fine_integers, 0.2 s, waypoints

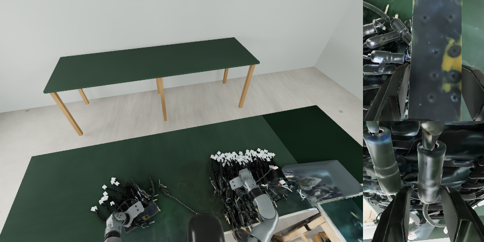R 359 -289 120, 13 -34 -93, 98 16 8, 28. L 211 291 113, 30 -48 -82, -84 -54 2, 50. Camera -61 77 1102, 68 0 -73, -2 -100 -2
35920,-28881,11965,18323,21230,-2535,2794,21069,29074,11277,24126,-13063,7379,4951

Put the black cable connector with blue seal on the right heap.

35891,-28875,12164,18326,21242,-2547,3351,21068,29092,11265,24137,-13062,7368,732
